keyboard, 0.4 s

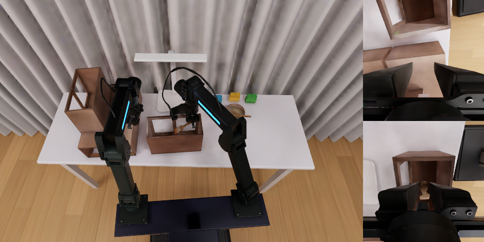R 40 890 548, 5 100 -1, 5 -1 -100, 16. L -228 865 531, -8 100 -2, -11 -3 -99, 35. Camera 1121, -2 85 52, 100 2 0

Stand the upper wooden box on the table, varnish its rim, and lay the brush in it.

R> a36 f63 s3 l3 x16
